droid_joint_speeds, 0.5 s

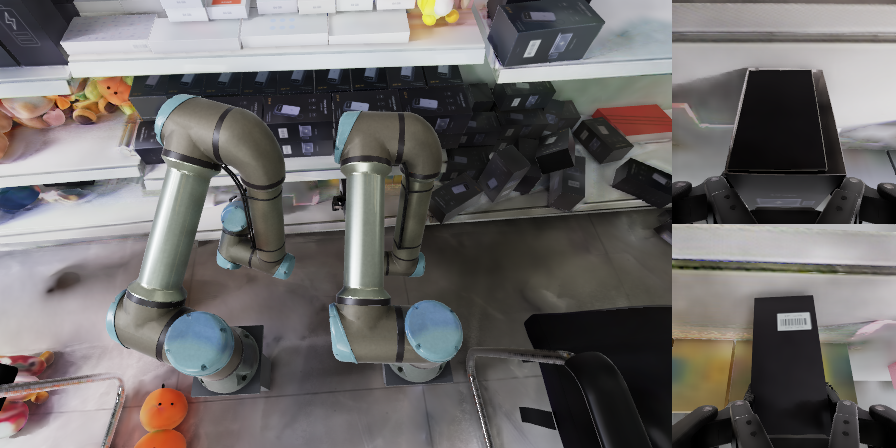R joints 85 -21 133 -261 -83 -4, 541 -110 252, 86 6 -51, -7 100 0, 57. L joints 67 -33 135 -236 -74 -17, 558 216 237, 71 1 -71, -2 100 -1, 75. Camera -156 -36 1267, 49 -2 -87, -5 -100 -1

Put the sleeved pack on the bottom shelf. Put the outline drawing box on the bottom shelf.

[0.00, 0.01, -0.01, -0.02, 0.00, 0.00, 0.00, 0.00, 0.00, 0.00, 0.00, 0.00, 0.00, 0.00]
